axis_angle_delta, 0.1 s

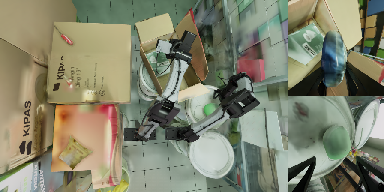R 209 -436 955, -57 6 -82, -82 7 57, 98. L 523 -30 1155, 64 3 -77, 76 -17 63, 37. Camera 148 187 1840, 12 -9 -99, 0 -100 9

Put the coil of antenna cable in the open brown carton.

right position: 0.0 0.0 0.0
left position: 0.0 -0.1 -6.4; rotation: 0.76 0.28 0.58 7.9; gripper: 3.0
